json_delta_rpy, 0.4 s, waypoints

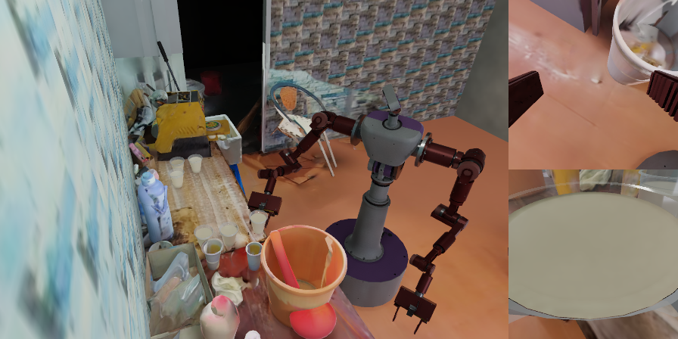R 684 -364 67, 86 30 -42, 33 -95 -1, 72. L 522 393 -263, 58 -1 -81, -1 -100 1, 92. Base. Head -55 40. Camera 1664 385 1240, -65 -51 -56, -62 78 0

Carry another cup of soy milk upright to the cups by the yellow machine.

{"right": {"position": {"x": -24.5, "y": -135.7, "z": -2.3}, "rotation": {"roll": -0.3, "pitch": -0.1, "yaw": -14.6}, "grip": 0.75}, "left": {"position": {"x": 0.1, "y": -0.1, "z": 0.0}}, "head": {"pan": 0.1, "tilt": -0.1}}
